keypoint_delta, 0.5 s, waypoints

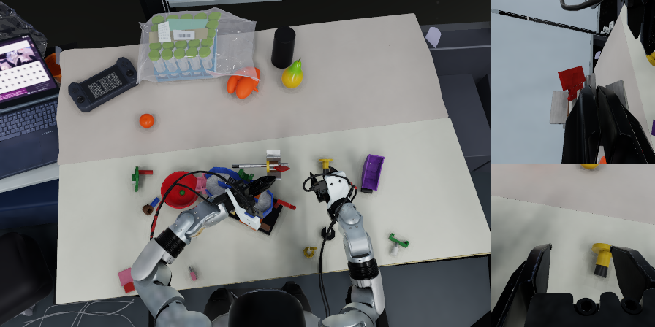R 196 929 329, -26 41 87, 95 -8 32, 47. L 56 841 280, 88 1 47, 9 98 -17, 3. Camera 1021, -1 93 36, 100 1 0

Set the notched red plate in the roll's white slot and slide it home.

R498548494561502527560512486 L498498500501496501502504499
